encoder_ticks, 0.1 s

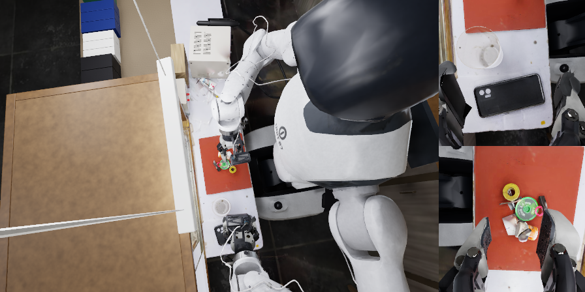R joints -69 -50 45 -127 -44 -34 76, 239 -31 144, 0 53 -85, 100 5 3, 50. L joints 141 7 -119 -119 51 -47 0, 258 213 208, -5 -68 -73, -100 7 0, 90. Camera 318 149 1094, -4 -24 -97, -99 16 0
1268,1474,2565,602,1543,1658,2913,50,3656,2124,695,689,2627,1516,2052,90

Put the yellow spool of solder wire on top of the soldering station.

1371,1440,2451,642,1539,1653,2966,44,3656,2124,695,689,2627,1516,2052,90
